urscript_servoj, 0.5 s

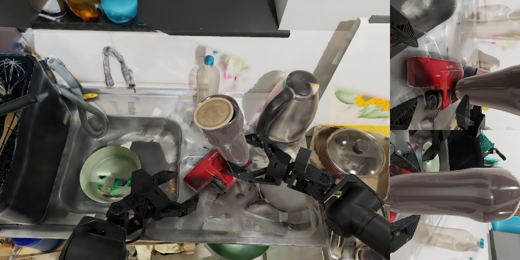R joints 1 -43 29 -87 -33 -21 25, 467 -150 103, 67 73 -13, 74 -67 4, 79. L joints -2 21 -25 -98 15 25 -37, 422 -25 30, 38 -83 -41, -83 -50 25, 95. Camera 160 30 820, 48 -11 -87, -23 -97 0
servoj([0.0156, -0.7480, 0.5059, -1.5211, -0.5729, -0.3691, 0.4335]) # right
rq_move(43) # right
servoj([-0.0419, 0.3682, -0.4298, -1.7035, 0.2560, 0.4371, -0.6450]) # left
rq_move(0) # left

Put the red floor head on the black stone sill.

rq_move(153) # right
servoj([-0.0690, 0.3364, -0.4519, -1.6484, 0.2378, 0.4169, -0.6388]) # left
